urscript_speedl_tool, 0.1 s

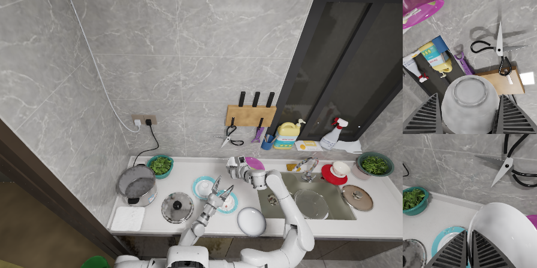R 189 1036 714, -29 69 66, 94 7 34, 8. L 183 1133 669, 55 -31 77, -79 -48 37, 97. Camera 1420, 1 71 70, 100 -2 0

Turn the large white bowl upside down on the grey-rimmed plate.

speedl(in_tool([0.009, 0.014, -0.009, -0.03, 0.01, -0.01]), a=5) # right
rq_move(255) # right
speedl(in_tool([-0.016, -0.008, 0.015, -0.02, -0.03, -0.07]), a=5) # left
rq_move(48) # left
